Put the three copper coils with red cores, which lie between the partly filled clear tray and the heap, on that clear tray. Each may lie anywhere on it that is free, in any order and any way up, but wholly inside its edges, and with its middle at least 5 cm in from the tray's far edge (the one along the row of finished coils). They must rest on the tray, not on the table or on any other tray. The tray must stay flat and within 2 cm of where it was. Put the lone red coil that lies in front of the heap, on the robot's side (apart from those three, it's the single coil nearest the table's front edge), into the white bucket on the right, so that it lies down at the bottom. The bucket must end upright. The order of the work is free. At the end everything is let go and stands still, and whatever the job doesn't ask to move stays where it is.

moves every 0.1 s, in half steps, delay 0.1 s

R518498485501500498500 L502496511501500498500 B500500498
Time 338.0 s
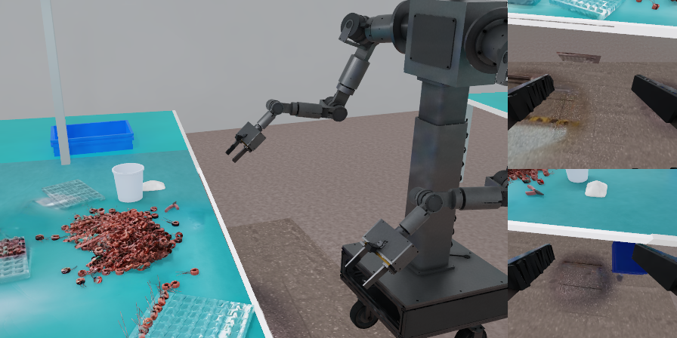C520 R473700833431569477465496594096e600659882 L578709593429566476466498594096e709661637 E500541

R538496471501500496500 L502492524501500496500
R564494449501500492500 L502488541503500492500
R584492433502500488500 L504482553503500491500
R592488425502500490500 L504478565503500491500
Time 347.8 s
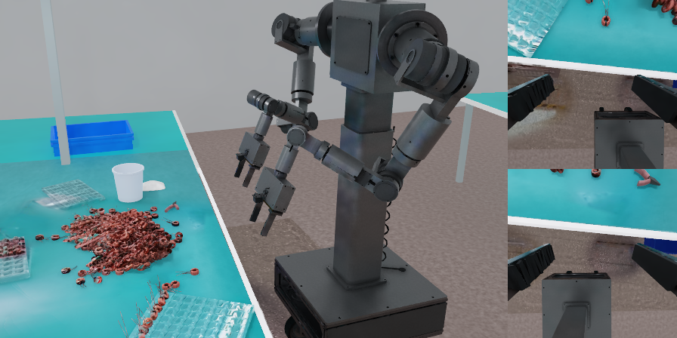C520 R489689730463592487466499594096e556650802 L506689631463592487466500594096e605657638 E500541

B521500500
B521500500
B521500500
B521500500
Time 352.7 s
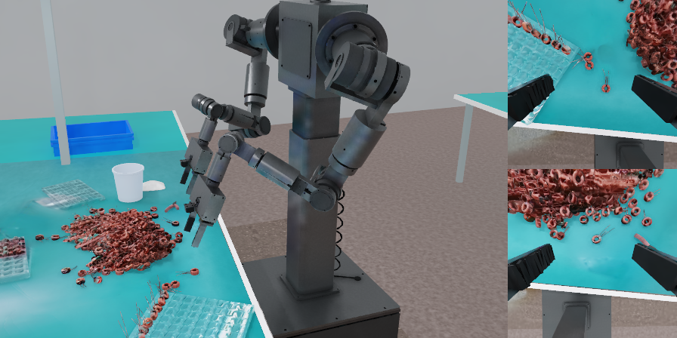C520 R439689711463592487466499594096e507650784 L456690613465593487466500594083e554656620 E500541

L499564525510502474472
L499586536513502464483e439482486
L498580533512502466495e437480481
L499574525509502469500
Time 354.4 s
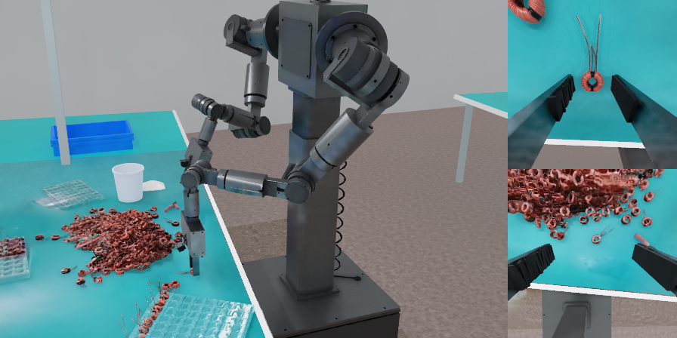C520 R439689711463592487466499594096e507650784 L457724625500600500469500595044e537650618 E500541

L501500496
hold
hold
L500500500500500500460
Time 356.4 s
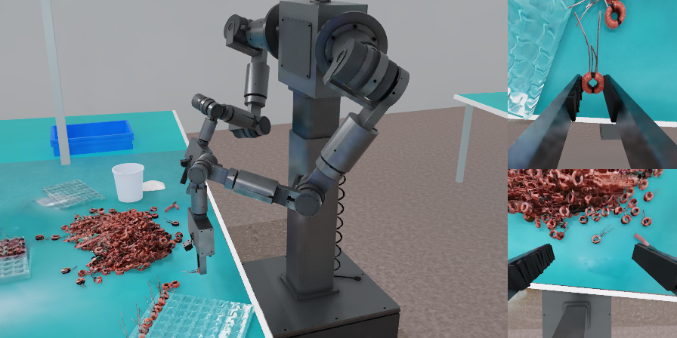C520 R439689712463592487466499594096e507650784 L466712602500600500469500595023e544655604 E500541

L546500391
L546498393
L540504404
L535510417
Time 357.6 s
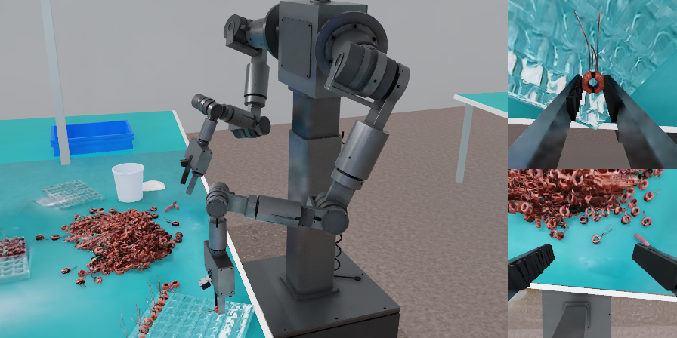C520 R439689712463592487466499594096e507650784 L481720567500600500468500595024e558658584 E500541

L500500500499500502520
L500500500499500502520
L500500500500500500509
hold
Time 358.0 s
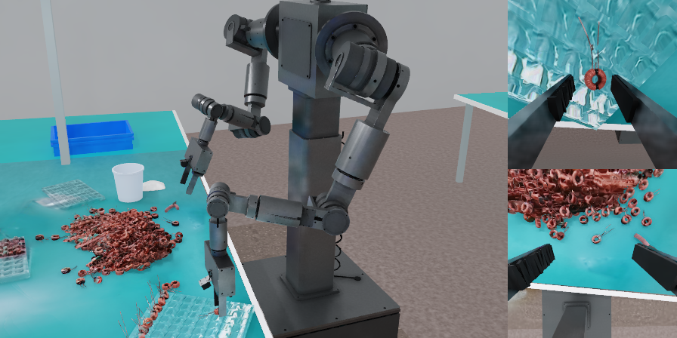C520 R439689712463592487466499594096e507650784 L481721567500600500468500595044e559658584 E500541

hold
hold
L496476505
L493454508
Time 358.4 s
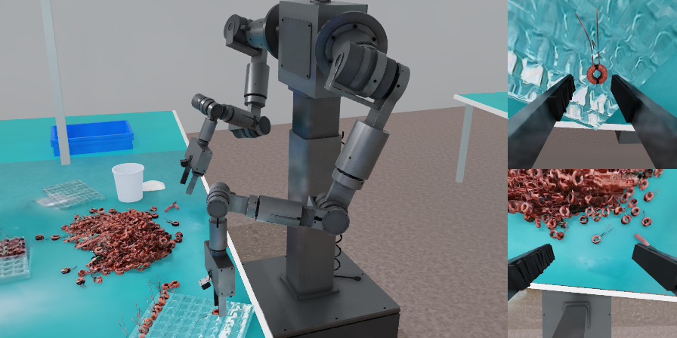C520 R439689712463592487466499594096e507650784 L481719567500600500468500595044e557658585 E500541

L460460539500490500500
L431468571500480500500
L420482583499476502500
L415496586501472503500
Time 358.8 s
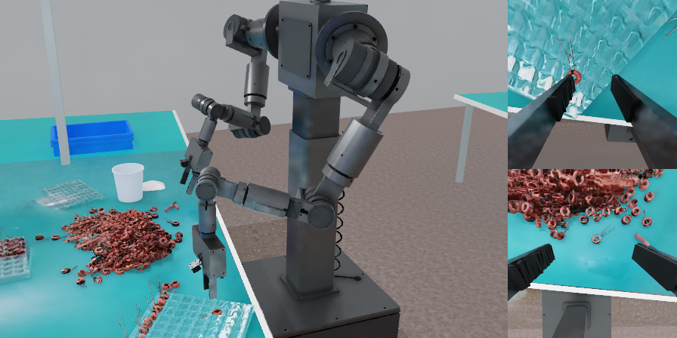C520 R439689711463592487466499594096e507650784 L472712577500600499458501591044e548656592 E500541

L416498588502470501500
L416498588500470500500
L424510579500474500500
L434522569500476500500
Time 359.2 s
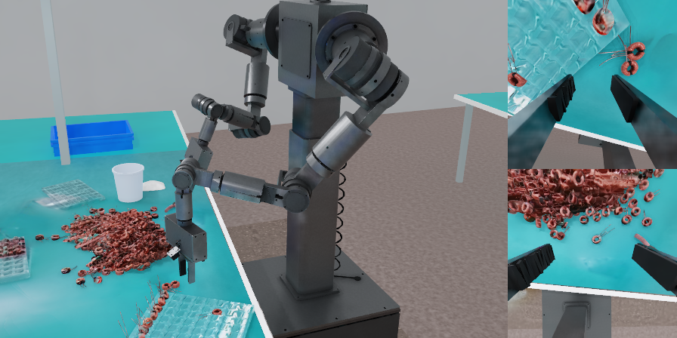C520 R439689711463592487466499594096e507650784 L453713596500600499438500579044e533650605 E500541

L454524549500486500500
L469522531502496501500
L486512516
L499502504
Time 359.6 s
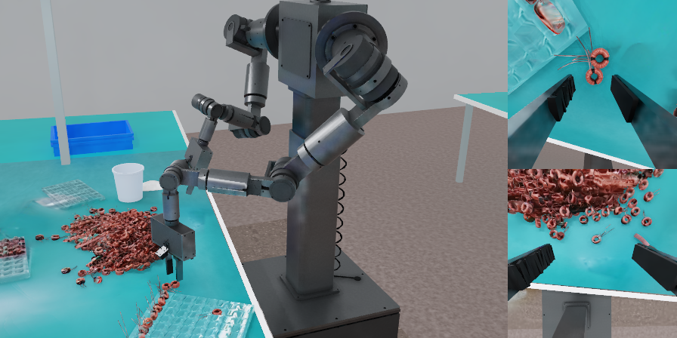C520 R439689712463592487466499594096e507650784 L444718605500600500431500573044e525645610 E500541

hold
hold
L500516500
L500534500498498499500
L502532501
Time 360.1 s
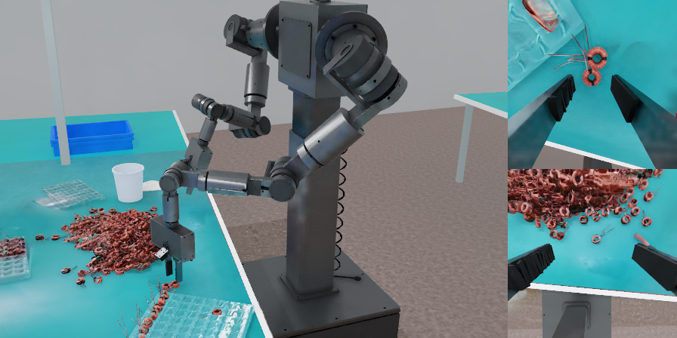C520 R439689712463592487466499594096e507650784 L444720606500600500431500573044e524645611 E500541

L502522501
L502510501
hold
hold
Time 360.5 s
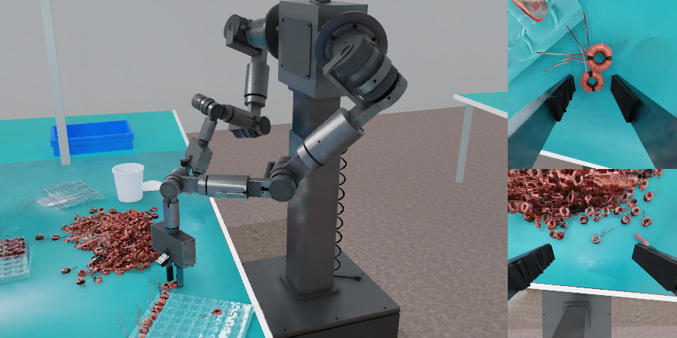C520 R439689712463592487466499594096e507650784 L444724606500600499431500572044e525645611 E500541

hold
L501500498500500500460
L501500498500500500460
L500500500500500500477
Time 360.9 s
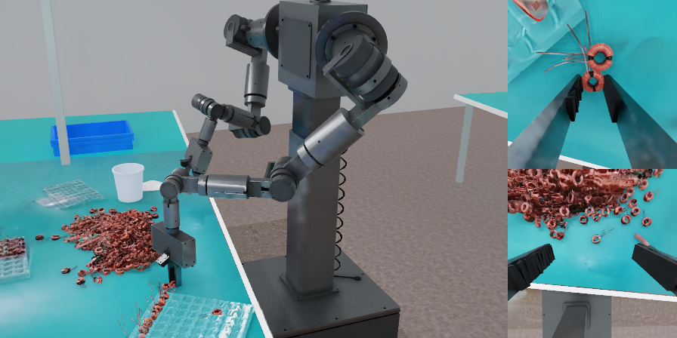C520 R439689712463592487466499594096e507650784 L444724606500600499431500572024e525645611 E500541

L500500500500500500477
L500500500500500500477
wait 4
L500478500
L500456500
L504430482
L511410466
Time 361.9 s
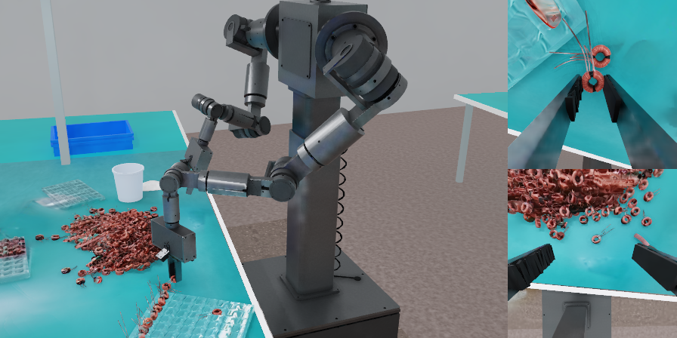C520 R439689712463592487466499594096e507650784 L445717605500600499431501572024e525645610 E500541

L523446432
L534482402
L540494395
L539500399
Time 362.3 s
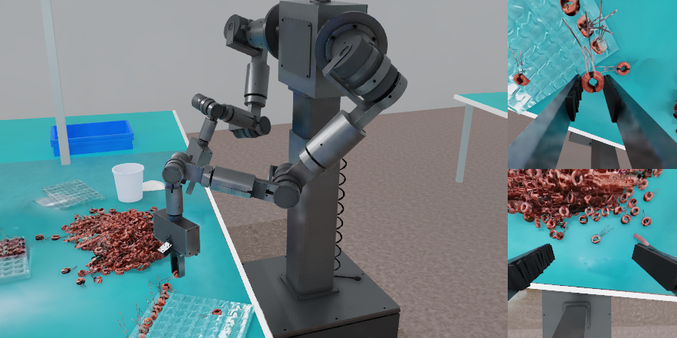C520 R439689712463592487466499594096e507650784 L450707589500600499431500572024e528648602 E500541

L530520417
L523540436
L516548463
L507548486
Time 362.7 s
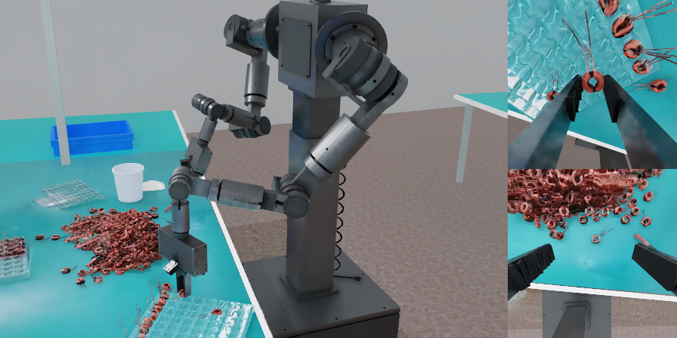C520 R439689712463592487466499594096e507650784 L456713573500600499431500572024e533651593 E500541

L504536495
L503526499
L502512501
hold
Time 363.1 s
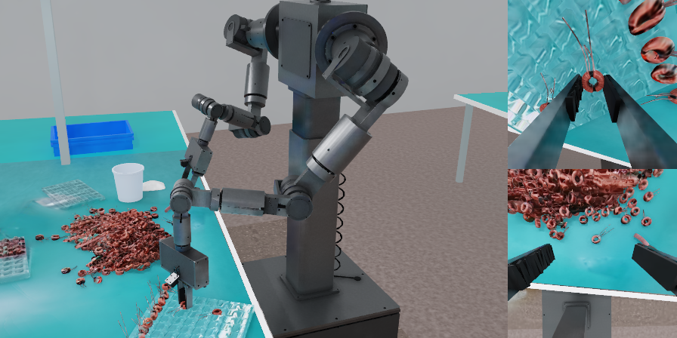C520 R439689712463592487466499594096e507650784 L457720572500600499431500572024e534651592 E500541

hold
hold
L500500500502500501519
L500500500502500501519
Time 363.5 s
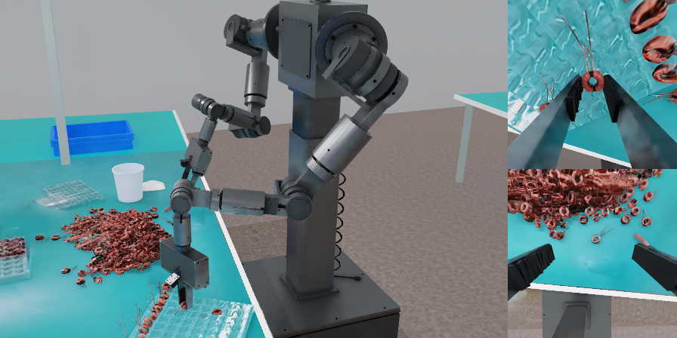C520 R439689712463592487466499594096e507650784 L457720572500600500431500572029e535651592 E500541

L501500498500500500508
hold
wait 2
L499478502
L499456502
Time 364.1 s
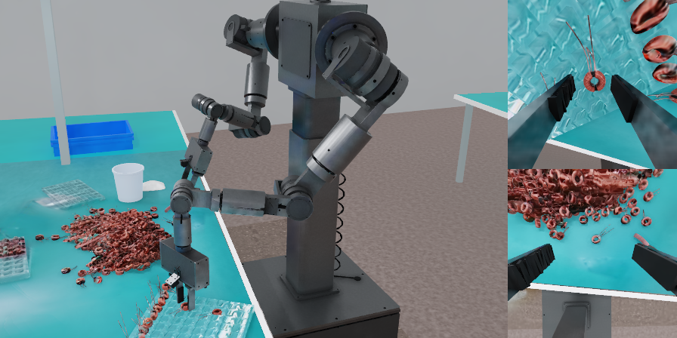C520 R439689712463592487466499594096e507650784 L457719572500600500431500572043e534651592 E500541

L489448513500526500500
L482444525500552500500
L475460533499562502500
L470478542499568502500
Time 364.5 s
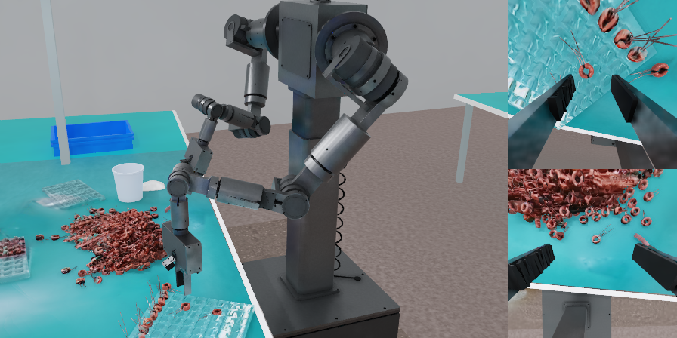C520 R439689712463592487466499594096e507650784 L455709576500600500453500588043e531649591 E500541

L470490547500568500500
L469496548500568500500
L469498548500568500500
L469500550500568500500
